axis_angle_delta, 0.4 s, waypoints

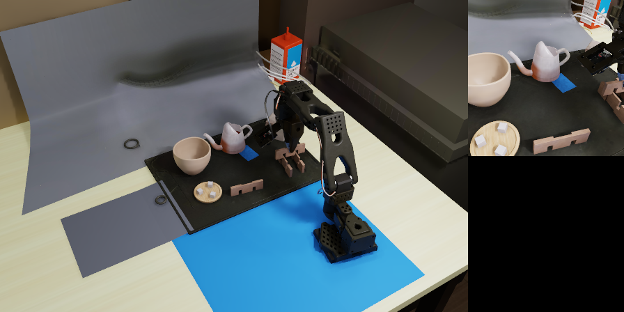R 247 12 48, -6 -1 -100, -100 -5 6, 3. Camera -517 393 758, 71 -23 -66, -31 -95 0

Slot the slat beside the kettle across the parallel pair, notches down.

position: 0.3 0.4 -0.7; rotation: -0.05 0.80 0.60 1.3; gripper: 0.0
